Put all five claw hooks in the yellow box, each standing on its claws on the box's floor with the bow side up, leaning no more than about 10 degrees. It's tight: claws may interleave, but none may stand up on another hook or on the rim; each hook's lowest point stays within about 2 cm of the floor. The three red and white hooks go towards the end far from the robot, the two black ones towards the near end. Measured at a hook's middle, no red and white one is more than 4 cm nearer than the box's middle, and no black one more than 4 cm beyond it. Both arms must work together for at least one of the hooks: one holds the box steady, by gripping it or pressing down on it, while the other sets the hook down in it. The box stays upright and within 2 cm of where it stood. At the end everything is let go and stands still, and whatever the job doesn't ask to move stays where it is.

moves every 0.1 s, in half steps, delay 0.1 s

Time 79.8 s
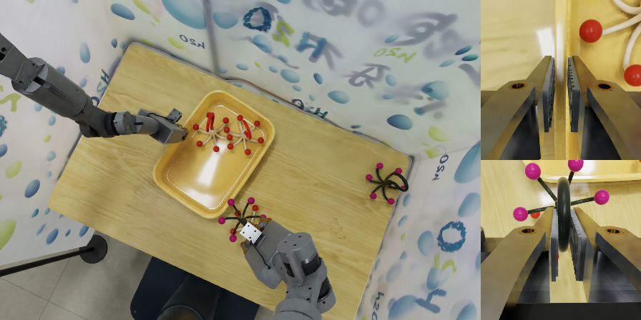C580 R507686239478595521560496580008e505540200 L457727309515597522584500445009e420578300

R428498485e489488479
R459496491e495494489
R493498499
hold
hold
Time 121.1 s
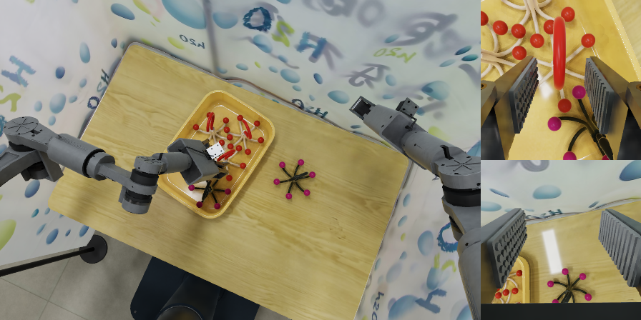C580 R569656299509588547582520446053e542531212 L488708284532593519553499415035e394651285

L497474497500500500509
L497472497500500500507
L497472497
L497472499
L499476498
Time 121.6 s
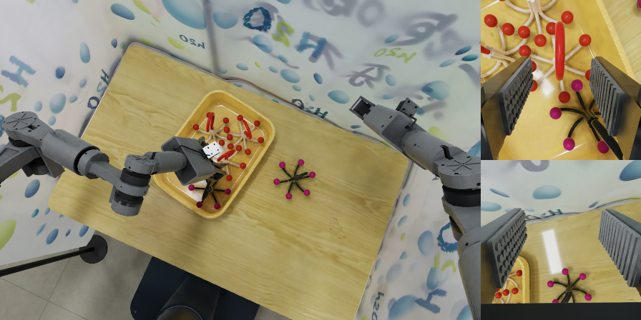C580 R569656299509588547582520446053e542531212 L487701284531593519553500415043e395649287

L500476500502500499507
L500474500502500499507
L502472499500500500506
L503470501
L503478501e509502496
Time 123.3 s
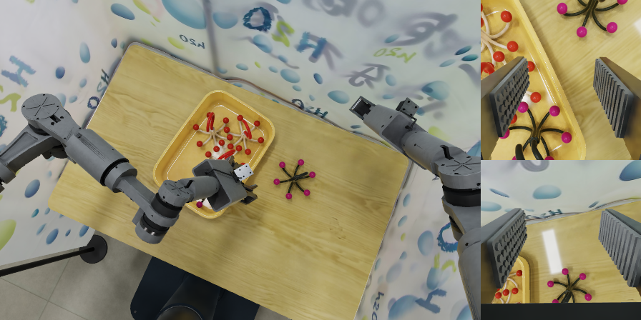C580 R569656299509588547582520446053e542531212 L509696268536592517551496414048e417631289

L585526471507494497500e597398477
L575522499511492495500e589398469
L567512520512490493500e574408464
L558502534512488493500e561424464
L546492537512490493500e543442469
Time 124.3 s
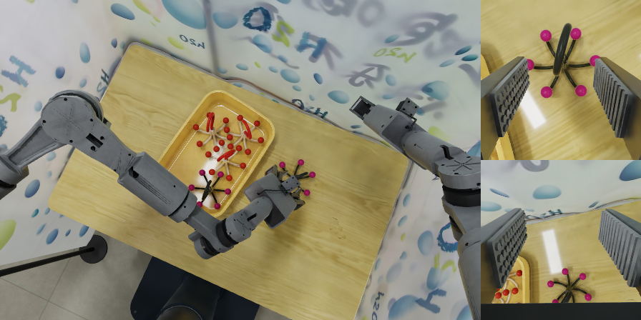C580 R569656299509588547582520446053e542531212 L534701268540587530561499421048e445600279

hold
L506510504500500500496
L511520506
L510524509
L509524507
L509524507
L509524507
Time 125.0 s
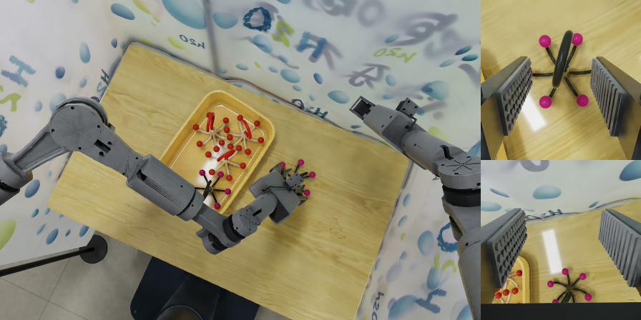C580 R569656299509588547582520446053e542531212 L538705270540586530561499421044e446603278

L509524507
L509520505
L509520505
L509524507
L504514505
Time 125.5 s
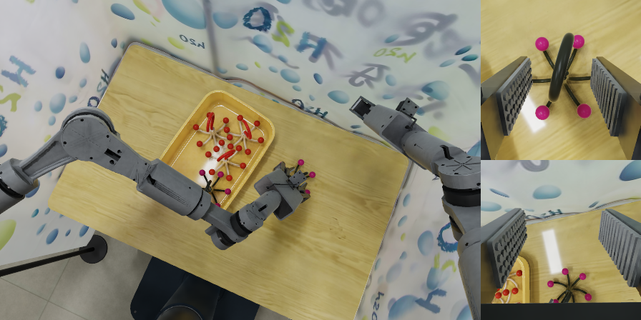C580 R569656299509588547582520446053e542531212 L540711272540586530561499421044e447607275

L500504500501500502460
L500500500500500500460
L500500500500500500469
L501500502500500500489
L500500500500500500493
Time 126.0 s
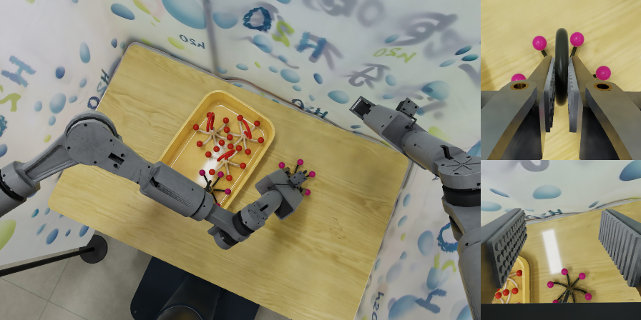C580 R569656299509588547582520446053e542531212 L541712272540587530561500421008e448608274

L498500501500500500493
L500500500500500500493
L500488500
L501476497
L500472500
L501472502
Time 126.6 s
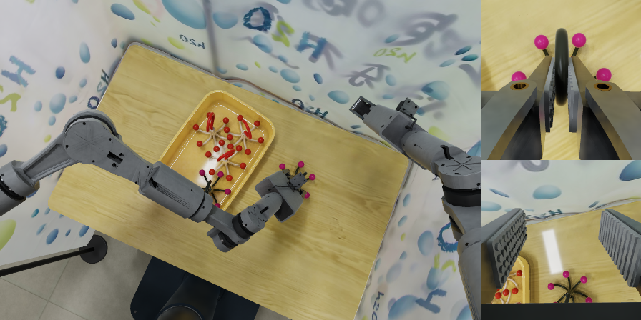C580 R569656299509588547582520446053e542531212 L540710271540587530560500420008e448607274

L501472502
L500472500
L500472500
L502470499
L503472501
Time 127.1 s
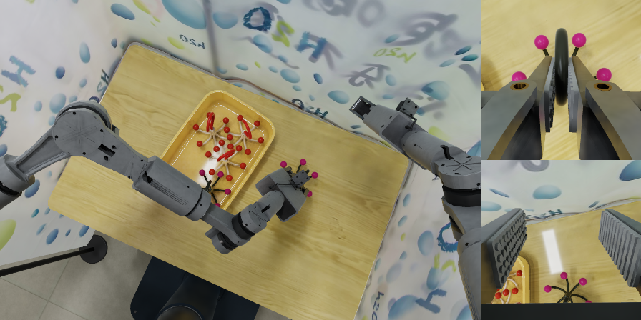C580 R569656299509588547582520446053e542531212 L540703271540587530561500421008e447602276

L501472502
L500472500
L502472499
L501470502
L501470502
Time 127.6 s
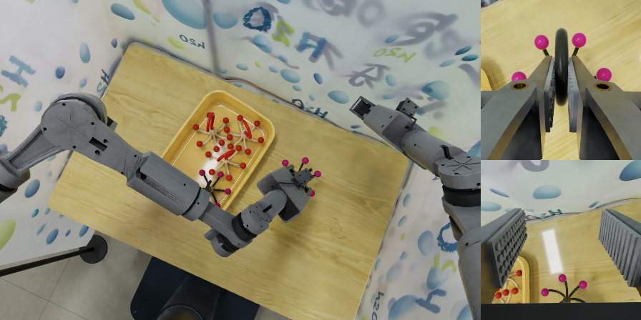C580 R569656299509588547582520446053e542531212 L540695271540587530561500421008e447597277

L500472500
L500472500
L500482500
L500482500
L500476500
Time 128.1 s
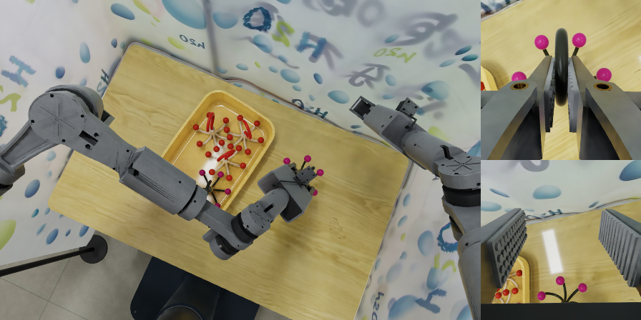C580 R569656299509588547582520446053e542531212 L540689271540587530561500421008e447592278

L502472499
L500470500
L501470502
L501472502
L500472500
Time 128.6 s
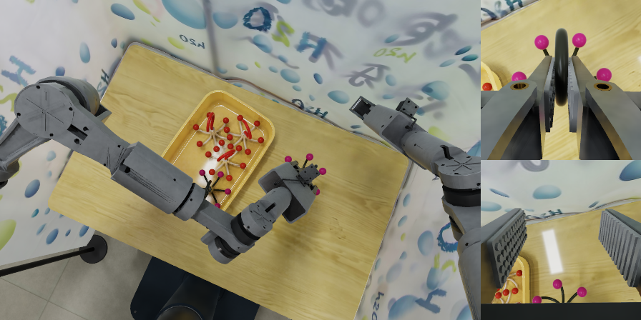C580 R569656299509588547582520446053e542531212 L540682272540587530561500421008e446588279

L502482499
L502482499
L500476500
L501470502
L500470500e499472498
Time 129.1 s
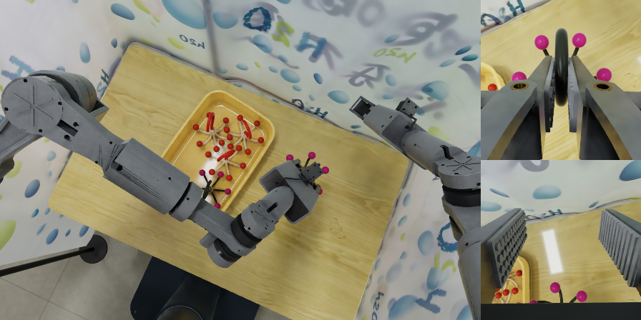C580 R569656299509588547582520446053e542531212 L541676272540587530561500421008e446584279

L500478500e500476496
L501490502
hold
hold
hold
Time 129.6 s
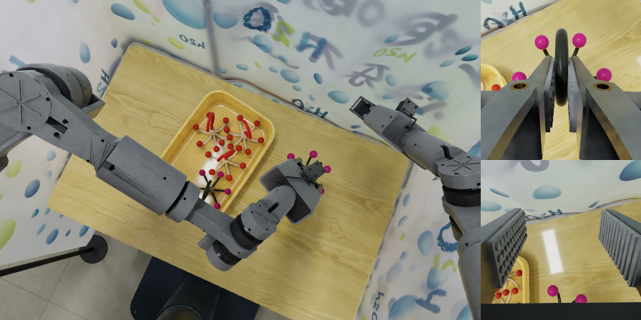C580 R569656299509588547582520446053e542531212 L541672271540587530561500421008e446580279

L496500500500498500493e500502500
L487500499501490502493e504510498
L476500499502480504493e507518495
L468496501499472503493e507524495
L460494497499468503493e507532495
L452490500502464504493e508536492
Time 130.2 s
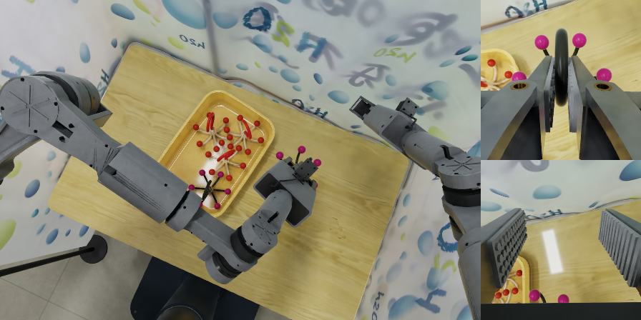C580 R569656299509588547582520446053e542531212 L534670273532587538574502433008e447584278

L448486500503462501493e510536492
L448486500503464501493e507536491
L450484499503466501493e507534491
L456484499503470501493e507530491
L466488501502478499493e504524494
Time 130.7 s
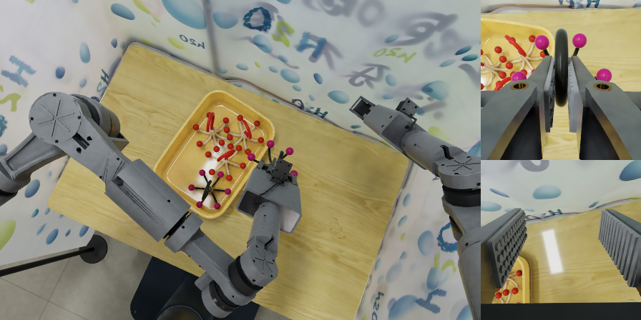C580 R569656299509588547582520446053e542531212 L520666274515586549593505463008e448593276

L480494500502486499493e501514497
L493500499e501504497
hold
hold
hold
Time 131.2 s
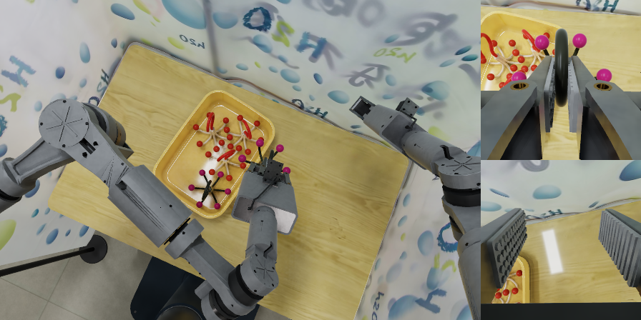C580 R569656299509588547582520446053e542531212 L516665274511585551596505471008e449597275

hold
L486504497498498501493e494508507
L450516495494488502493e484528518
L407526491493478503493e470554528
L375528492494472502493e458576533
L356524498496466502493e447590533
L355514507497464497493e438594528
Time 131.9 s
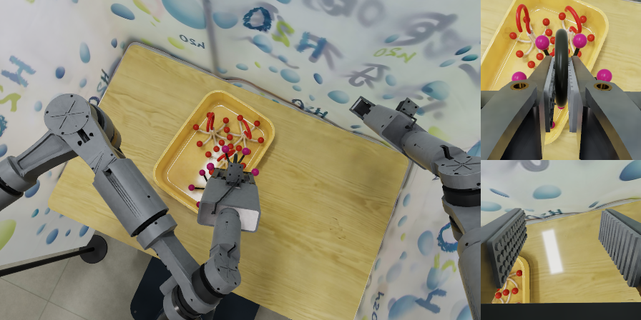C580 R569656299509588547582520446053e542531212 L494669273500587549599506490008e442608280

L363506514500464494493e434592523
L376502520501468493493e437582516
L404500519501474493493e447564509
L442502511500484496493e467540503
L480502504e487514501
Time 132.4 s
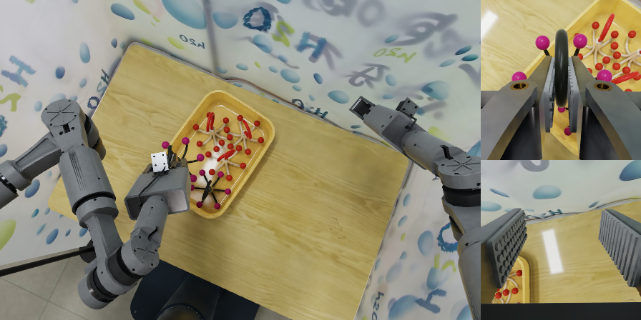C580 R569656299509588547582520446053e542531212 L462670277490587549598501519008e428628285

hold
hold
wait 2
L501512502
L502524506500498500493
L501526508
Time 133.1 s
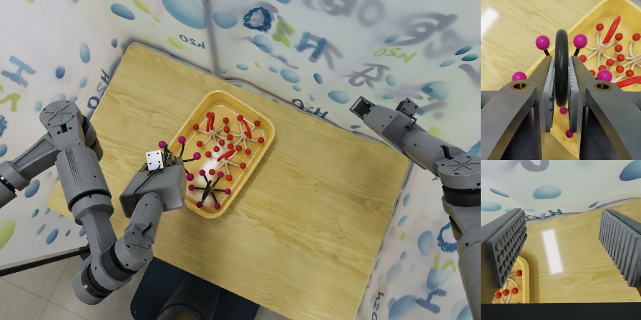C580 R569656299509588547582520446053e542531212 L461671278490587549598500521008e425630285

L500520504
L499522503
L498526501
L498528501e490524491
L500528500e489526489
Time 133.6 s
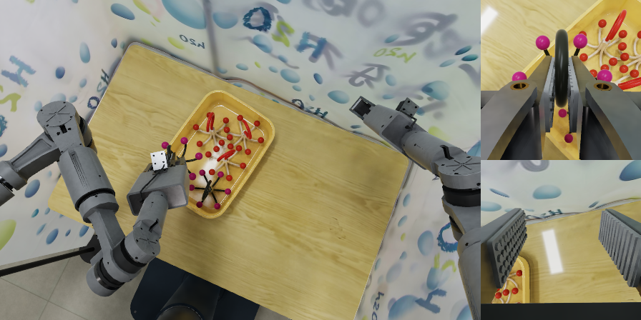C580 R569656299509588547582520446053e542531212 L461678279490587549598500521008e423633286

L499528498
L497528499
L498528501
L498528501
L498526501
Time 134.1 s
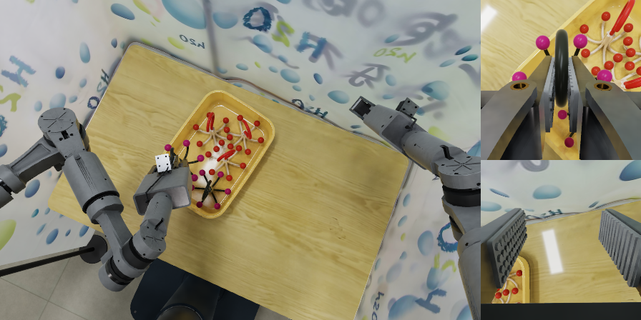C580 R569656299509588547582520446053e542531212 L461685279490587549598500521008e420637284

L498526501
L500528500e490520491
L500528500e489520489
L497518497
L497518499
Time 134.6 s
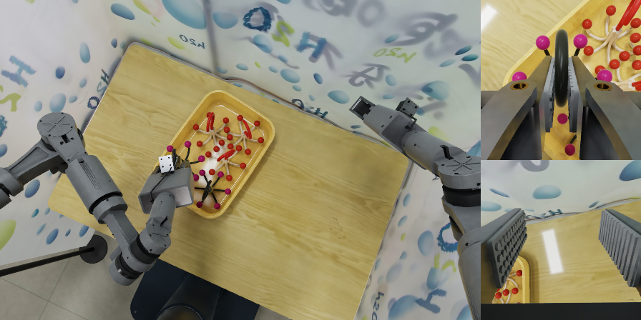C580 R569656299509588547582520446053e542531212 L461692279489587549598500521008e417641283

L500524500
L498528501
L498528501
L498522501
L500522500
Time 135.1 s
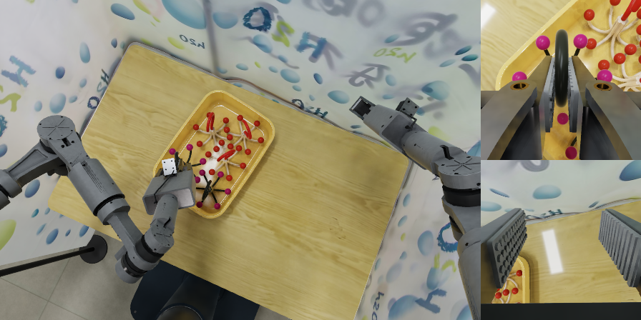C580 R569656299509588547582520446053e542531212 L461698279490587549598500521008e415643283

L500526500
L498528501
L498522501
L498522501
L500526500
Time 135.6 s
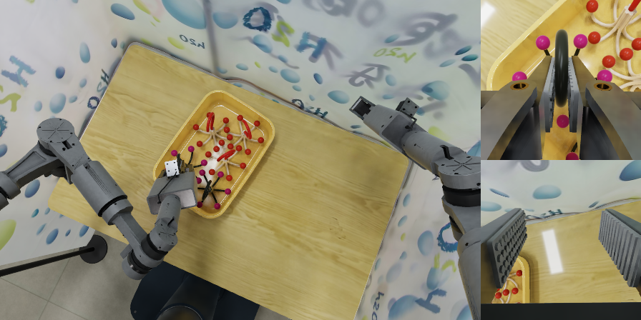C580 R569656299509588547582520446053e542531212 L461705279490587549598500521008e413645282

L498522501
L498518501
L500518500
L499512498500500500525
L497504499500500500525
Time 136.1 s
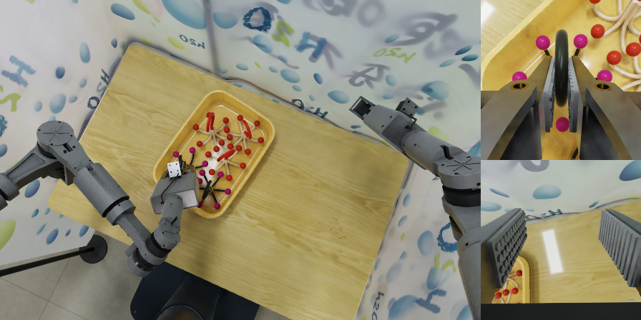C580 R569656299509588547582520446053e542531212 L461710279490587549598500521009e412647281

L500500500500500500522
L500500500500500500505
hold
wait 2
L502490495500500500505
L502478490500500500505
